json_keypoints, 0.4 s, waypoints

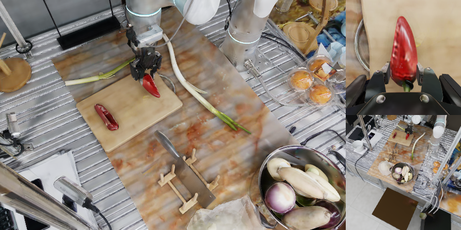R 395 -33 72, 9 12 -99, 99 12 11, 43. Camera 623 546 990, -24 -39 -89, -88 48 2
{"arm": {"points": [383.6, -47.2, 190.3, 363.7, -37.2, 68.2, 426.1, -29.4, 75.1]}}

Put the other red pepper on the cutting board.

{"arm": {"points": [381.8, -45.5, 174.8, 380.6, -33.0, 54.9, 403.9, -30.1, 57.3]}}
